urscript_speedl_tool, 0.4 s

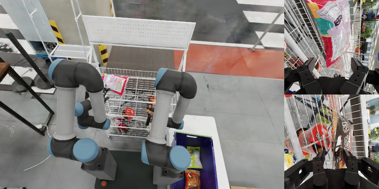R 159 1238 660, 7 46 88, 19 -88 44, 40. L -230 957 666, 54 40 74, 24 -91 33, 75. Camera 1943, 2 82 57, 100 -3 0

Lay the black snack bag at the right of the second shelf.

speedl(in_tool([0.000, -0.001, 0.001, 0.00, 0.00, 0.00]), a=5) # right
rq_move(100) # right
speedl(in_tool([0.000, 0.000, 0.000, 0.00, 0.00, 0.00]), a=5) # left
rq_move(30) # left
